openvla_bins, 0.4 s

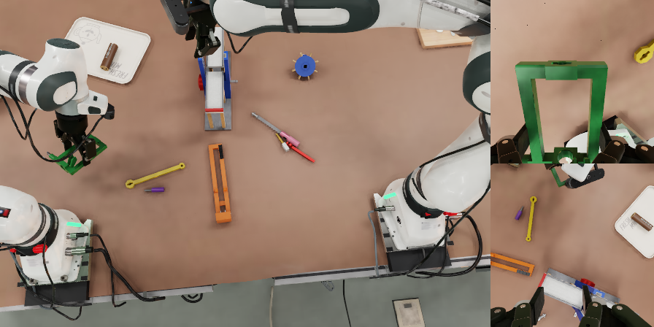R -120 -280 846, -31 33 89, -43 -89 18, 48. L -493 -18 1052, -20 74 65, 81 50 -31, 76. Camera 1088, -1 -33 -94

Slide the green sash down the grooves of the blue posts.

90 133 126 154 118 79 135 149 137 116 109 109 78 103
